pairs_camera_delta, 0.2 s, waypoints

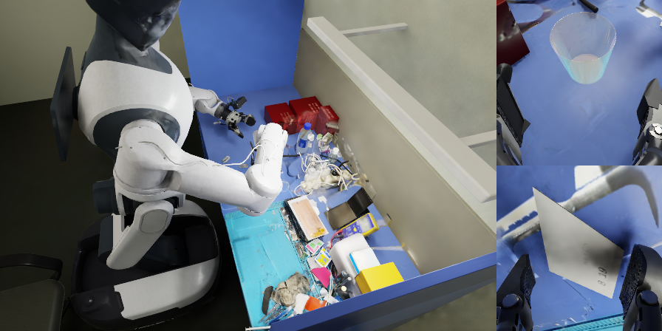R 77 58 1163, -3 64 77, 96 24 -16, 75. L 3 -166 1274, 83 56 -7, -49 66 -56, 96. Camera 935, 0 -65 -76

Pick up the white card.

R: position x=+0 y=+1 z=+0 rotation rx=+0.0 ry=+0.0 rz=+0.3 grip=-1 | L: position x=+0 y=+0 z=+0 rotation rx=-0.1 ry=+0.0 rz=+0.0 grip=+1
